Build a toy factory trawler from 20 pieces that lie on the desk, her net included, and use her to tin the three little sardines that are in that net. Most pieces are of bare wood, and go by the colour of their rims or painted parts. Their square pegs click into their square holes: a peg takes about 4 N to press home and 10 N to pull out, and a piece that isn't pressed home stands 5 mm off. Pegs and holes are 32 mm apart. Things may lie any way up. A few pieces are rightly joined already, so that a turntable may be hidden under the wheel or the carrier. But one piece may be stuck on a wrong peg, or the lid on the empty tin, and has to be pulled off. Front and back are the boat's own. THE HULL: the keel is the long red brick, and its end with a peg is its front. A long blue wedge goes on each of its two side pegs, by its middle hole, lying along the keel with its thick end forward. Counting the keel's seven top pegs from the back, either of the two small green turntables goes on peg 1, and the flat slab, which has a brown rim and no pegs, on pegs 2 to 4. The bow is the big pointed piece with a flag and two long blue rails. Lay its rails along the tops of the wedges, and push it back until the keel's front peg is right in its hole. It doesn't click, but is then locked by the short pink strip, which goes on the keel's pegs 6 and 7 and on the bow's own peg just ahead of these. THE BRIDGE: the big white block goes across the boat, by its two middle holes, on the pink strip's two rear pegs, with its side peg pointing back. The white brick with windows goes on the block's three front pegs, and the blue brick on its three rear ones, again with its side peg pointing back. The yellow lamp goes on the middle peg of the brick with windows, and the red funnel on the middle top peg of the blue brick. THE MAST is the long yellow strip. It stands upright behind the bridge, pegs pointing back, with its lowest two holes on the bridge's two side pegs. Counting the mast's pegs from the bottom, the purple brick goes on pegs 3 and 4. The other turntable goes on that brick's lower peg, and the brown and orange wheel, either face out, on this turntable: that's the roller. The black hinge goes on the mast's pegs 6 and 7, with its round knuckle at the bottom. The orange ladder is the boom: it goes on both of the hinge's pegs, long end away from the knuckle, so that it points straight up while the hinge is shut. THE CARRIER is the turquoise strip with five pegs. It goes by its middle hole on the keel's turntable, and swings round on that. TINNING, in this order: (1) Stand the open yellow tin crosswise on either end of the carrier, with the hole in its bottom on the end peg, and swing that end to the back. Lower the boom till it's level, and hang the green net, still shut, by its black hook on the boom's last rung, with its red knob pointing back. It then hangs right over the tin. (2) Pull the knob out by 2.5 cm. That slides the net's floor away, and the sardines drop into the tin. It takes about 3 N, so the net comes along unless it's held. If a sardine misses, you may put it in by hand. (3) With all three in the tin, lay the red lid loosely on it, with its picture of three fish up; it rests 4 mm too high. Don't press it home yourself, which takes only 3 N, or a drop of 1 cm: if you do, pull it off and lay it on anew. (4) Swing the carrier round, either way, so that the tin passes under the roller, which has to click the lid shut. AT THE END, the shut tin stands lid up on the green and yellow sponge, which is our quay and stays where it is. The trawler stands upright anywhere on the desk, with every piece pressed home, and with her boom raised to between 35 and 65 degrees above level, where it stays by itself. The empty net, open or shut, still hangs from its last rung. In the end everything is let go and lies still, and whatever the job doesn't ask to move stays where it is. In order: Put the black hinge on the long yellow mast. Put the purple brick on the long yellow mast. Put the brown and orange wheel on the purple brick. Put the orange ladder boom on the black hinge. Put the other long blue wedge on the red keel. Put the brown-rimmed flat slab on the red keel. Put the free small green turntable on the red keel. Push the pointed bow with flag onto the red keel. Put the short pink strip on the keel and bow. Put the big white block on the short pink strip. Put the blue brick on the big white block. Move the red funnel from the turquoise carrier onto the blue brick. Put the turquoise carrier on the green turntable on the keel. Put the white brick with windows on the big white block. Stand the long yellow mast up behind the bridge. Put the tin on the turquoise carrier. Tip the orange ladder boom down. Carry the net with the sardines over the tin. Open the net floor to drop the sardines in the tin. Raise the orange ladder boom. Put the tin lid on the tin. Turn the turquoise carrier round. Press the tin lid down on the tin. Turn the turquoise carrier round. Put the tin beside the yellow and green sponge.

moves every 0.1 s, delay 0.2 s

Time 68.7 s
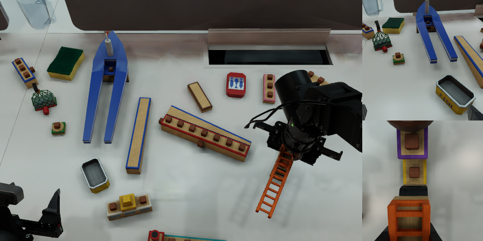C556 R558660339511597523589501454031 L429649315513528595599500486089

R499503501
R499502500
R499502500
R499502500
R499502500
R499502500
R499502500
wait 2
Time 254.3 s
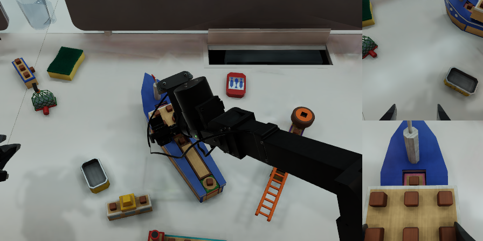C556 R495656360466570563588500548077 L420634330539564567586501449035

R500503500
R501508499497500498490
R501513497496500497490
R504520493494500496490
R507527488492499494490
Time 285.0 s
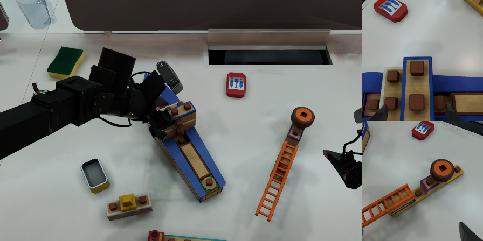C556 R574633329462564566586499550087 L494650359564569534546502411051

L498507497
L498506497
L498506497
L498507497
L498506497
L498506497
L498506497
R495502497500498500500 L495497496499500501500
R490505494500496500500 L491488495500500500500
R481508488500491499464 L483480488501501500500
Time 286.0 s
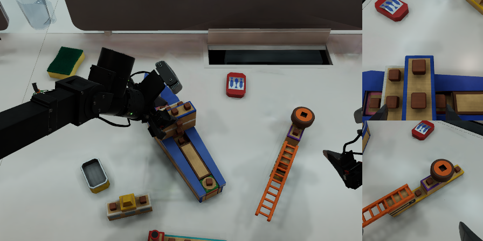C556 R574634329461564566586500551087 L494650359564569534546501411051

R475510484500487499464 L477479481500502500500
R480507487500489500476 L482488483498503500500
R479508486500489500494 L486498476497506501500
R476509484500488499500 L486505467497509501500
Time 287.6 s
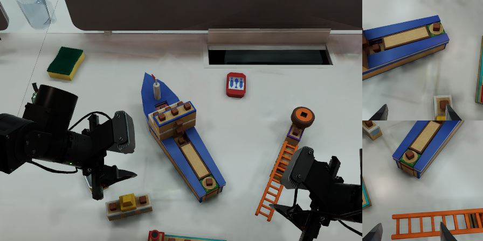C556 R543648308436568536549499587052 L476647323571569513516503401051

R472514483500487498500 L494517461498512500500
R482510490500492499500 L497513472497508500500
R482511490500492499500 L499513473497508500500
R476513487500490499500 L500517469498509500500
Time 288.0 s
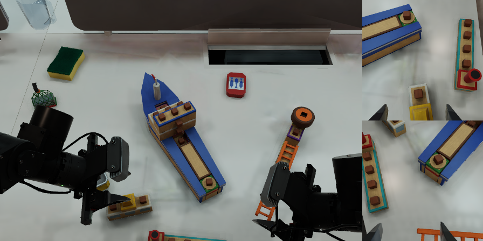C556 R534652303432569527536498593052 L474652313571570506506503400051

R471516483499488499500 L500520463498511500500
R470517486499489499500 L504519469499510500500
R471516488500490499500 L507516475500509499500
R474514490500491499500 L507515480500507499500
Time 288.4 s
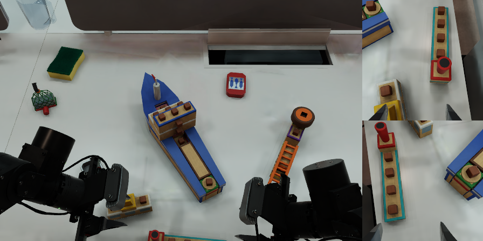C556 R524658298430570515521499598052 L474658302571570497494502400051

R485508495501495500500 L504509487499504499500
R489509497501498499500 L504507493
R488510497500498499500 L505506496
R488510497 L505507496
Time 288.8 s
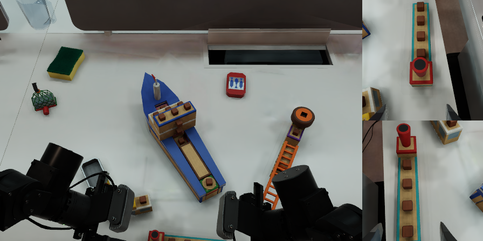C556 R517662295430570510512499599052 L476661297571570495488504401051

R490508498500498500500 L504507496
R492506499 L503507496
R494506500 L500506496497500501500
R494506501 L498505497497499501500
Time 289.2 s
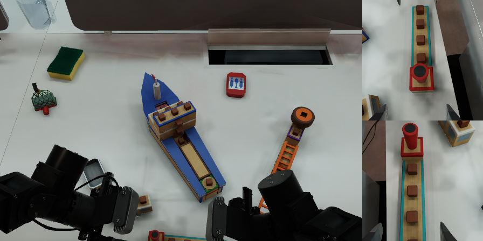C556 R513666293430571507509500600052 L478662297572569494488505401051

R494506501 L498505497496499502500
R495505501 L498505497496499502500
R497501501 L497504497497499502500
R499499500500499500500 L497503497497499501500
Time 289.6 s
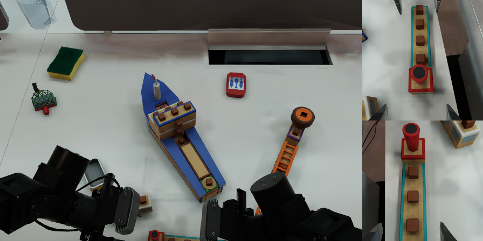C556 R511667294430571507509500600052 L478663297572569494488504401051

L497503497497499501500
L498504497497499501500
L498503496497500501500
L498503496
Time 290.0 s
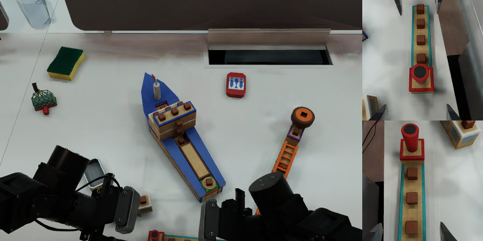C556 R510668294430571507509499600052 L478663297572569494489503401051

L498504496
L498503496
L498503496497500501500
L498504496497500501500
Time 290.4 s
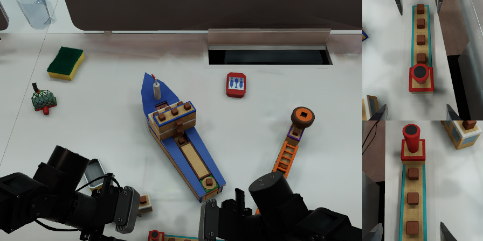C556 R510667294430571506509500600052 L478663297572569494489503401051

L498504496497500501500
L498503496
L498503496
L498503496497500501500
L498503496497500501500
L498503496
L499503497
L500502498
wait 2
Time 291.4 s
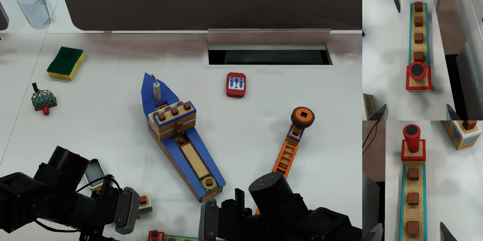C556 R510667294430571506508500600052 L478664297571570493489501401051

hold
R495504501 L504505499
R490508502 L508508499
R485511503 L514513499
R485512505502501500500 L515515500
R487511505503502500500 L513514502
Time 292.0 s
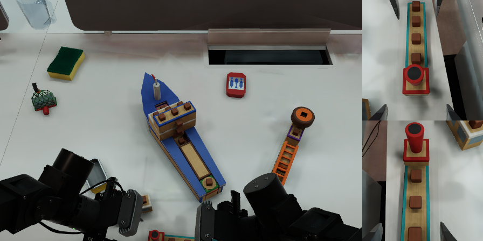C556 R507670293430571504507501600052 L480666296572569491488500401051

R489508505503502500500 L510511503
R491506505 L508509503
R493506504 L506508502
R493504504 L506507502502499502500
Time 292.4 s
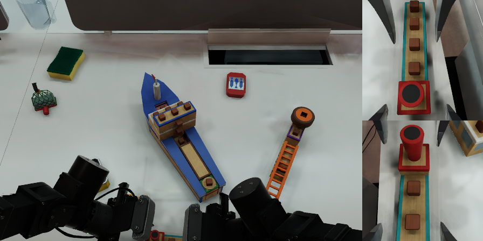C556 R503674294430571505507499600052 L485671295572569491488500401051

R495502504 L504507500
R495503504 L504507500
R495504503 L504507501
R496503503 L503505502
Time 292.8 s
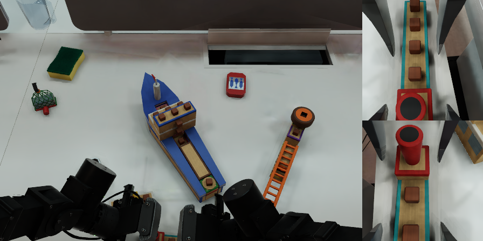C556 R501676294430571506507499600052 L486673295571570492488500401051

R498500502 L501501503
R500500502 L500499503501499500500
L500499502
L500499502
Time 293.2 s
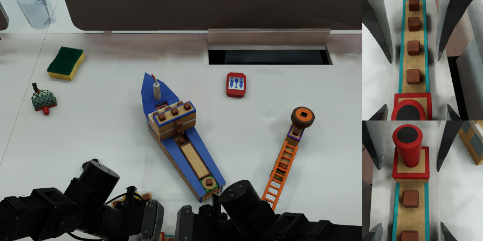C556 R500677295430571506507499600052 L487674295571570491488500401051

L500499502
L500499502
L500500502
L500500502
L500500502
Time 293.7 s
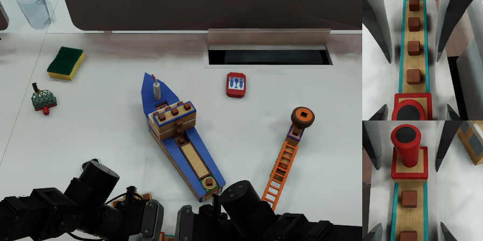C556 R500677295430571507508498600051 L487674295571570492488500401051

L500500502
L500500502
hold
hold
hold
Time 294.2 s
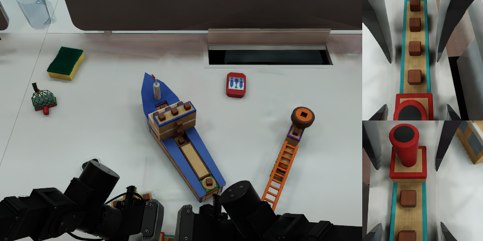C556 R500677295430571507508498600052 L487674295571570492488500401051

hold
hold
R500500499499500500460 L500500500500500500460
R500500500499500500460 L500500500500500500460
R500500500500500500462 L500500500500500500462
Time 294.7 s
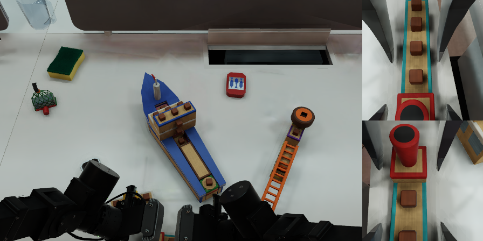C556 R500677295430571507508498600038 L487674296571570493489501401038

R500500500500500500469 L500500500500500500470
R500500500500500500469 L500500500500500500470
R500500500500500500469 L500500500500500500470
hold
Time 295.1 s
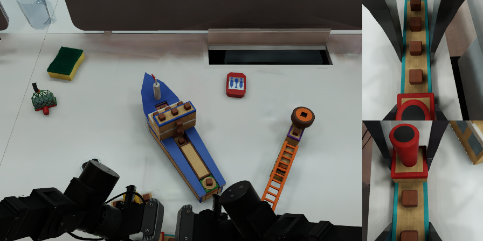C556 R500677295430571507508499600031 L487674296571570493489501401031

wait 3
R506508498498501496490
R512515496497503492490
R516520494496503489490 L502496500500501498490
R520524492495504487490 L505493501501501496490
R526530489494505484490 L508488501501502494490
R532535487492505481490 L511483502502503492490
R538539484491506478490 L514479502502504490490
R543544482490506475490 L516475502503505488490
R543543483491507475490 L518471502503506485490
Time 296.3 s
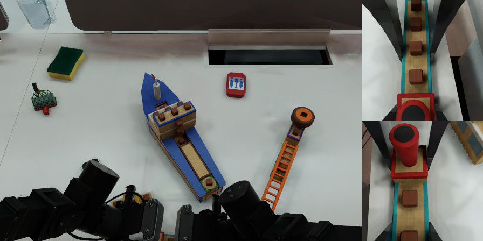C556 R500677295430571507509499600031 L487674296571570493489501401031

R542541483491506476490 L520468502503506483490
R542541483492506476490 L521467502502507482490
R541541483492506476490 L521470501501507482490
R541541483492506476490 L521470501500508482490
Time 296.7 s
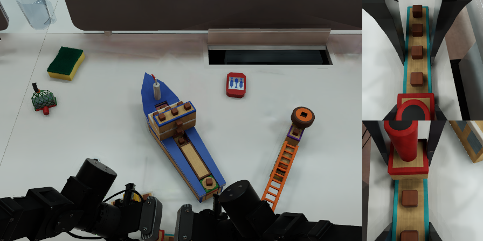C556 R501677295431572507510499600031 L488671296573568493489502401031

R541541483492505476490 L511482499498505489490
R541541483492505476490 L503494497498503496490
R541541483492505477490 L502495497500502497490
R541541483492505477490 L503496499503501499490
